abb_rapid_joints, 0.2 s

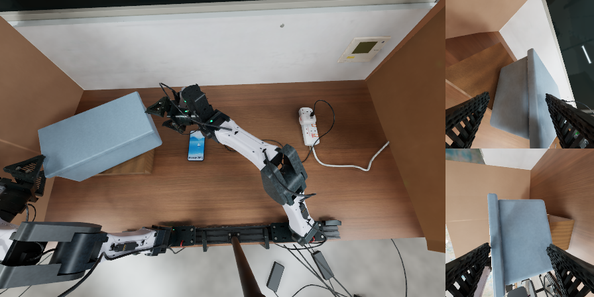R joints 42 128 107 2 -36 78, 401 250 260, 16 95 -26, -3 -26 -97, 89. L joints 78 103 92 -61 68 12, 226 589 280, 93 -7 -36, 26 -53 80, 88. Camera 60 31 803, 36 -1 -93, -4 -100 -1
T_ROB_R: MoveAbsJ [42.3,128.2,107.5,2.3,-36.4,77.9], vmax, fine, tool0;
T_ROB_R: g_MoveTo 88.6;
T_ROB_L: MoveAbsJ [77.8,103.4,91.8,-60.6,67.5,12.5], vmax, fine, tool0;
T_ROB_L: g_MoveTo 87.7;

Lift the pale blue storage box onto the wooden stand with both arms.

T_ROB_R: MoveAbsJ [39.3,119.6,99.1,5.6,-39.9,74.8], vmax, fine, tool0;
T_ROB_R: g_MoveTo 88.8;
T_ROB_L: MoveAbsJ [81.2,104.1,93.8,-56.0,71.5,0.5], vmax, fine, tool0;
T_ROB_L: g_MoveTo 89.2;
